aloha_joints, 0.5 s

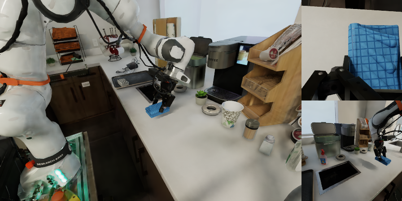R joints -9 20 11 -110 -3 100 3, 471 17 84, -51 0 -86, -1 100 0, 68. Camera 202 -547 484, 34 80 -49, 90 -43 -9
[-0.159, 0.345, 0.201, -1.921, -0.046, 1.743, 0.048, 0.77]

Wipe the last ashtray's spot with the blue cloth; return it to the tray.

[-0.089, 0.415, 0.226, -1.815, 0.118, 1.722, 0.348, 0.32]
